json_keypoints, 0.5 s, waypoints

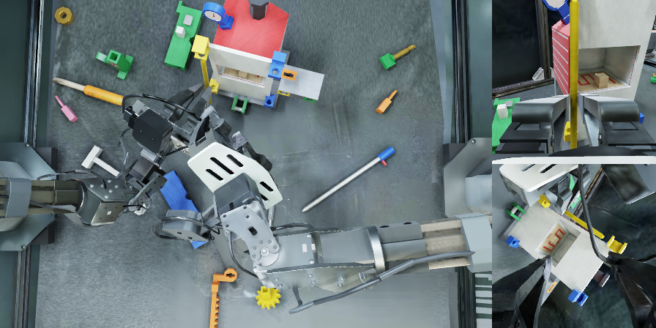R 94 35 218, 74 27 -61, 42 53 74, 59. L 178 77 112, 82 -56 -12, -56 -83 2, 7. Camera 2 -2 719, 8 1 -100, -1 -100 -1
{"right": {"points": [4.5, 2.5, 291.9, 77.0, 13.7, 189.0, 110.2, 55.9, 247.6]}, "left": {"points": [79.5, 144.0, 126.2, 170.6, 65.9, 112.2, 185.8, 88.5, 111.6]}}

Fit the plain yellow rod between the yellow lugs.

{"right": {"points": [4.9, 2.1, 290.8, 77.4, 12.8, 187.6, 111.0, 55.0, 246.6]}, "left": {"points": [81.9, 143.0, 132.6, 174.9, 67.7, 119.0, 186.1, 84.3, 118.3]}}
